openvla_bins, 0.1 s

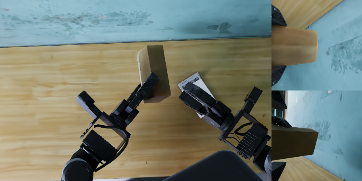R 120 -11 954, -79 -60 15, 2 21 98, 108. L 42 -33 972, 57 -72 40, 31 -26 -91, 83. Camera 1073, 0 -22 -98

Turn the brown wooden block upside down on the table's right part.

126 127 129 128 128 128 255 130 129 125 130 138 126 142
